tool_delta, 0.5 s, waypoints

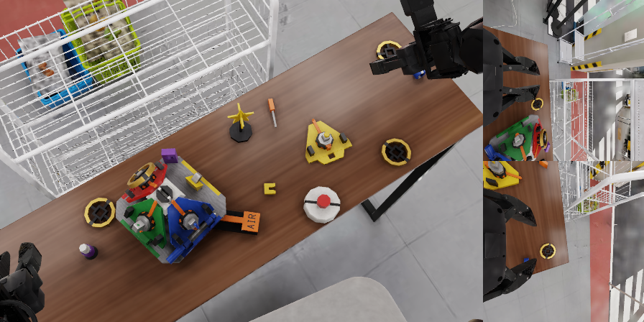R 338 960 615, -12 86 50, 92 -9 38, 86. L -387 852 158, -33 70 63, 88 -1 48, 26. Camera 1089, 0 93 36, 100 0 0

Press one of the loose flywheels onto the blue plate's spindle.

R503538543497499524501 L500500500500500500501
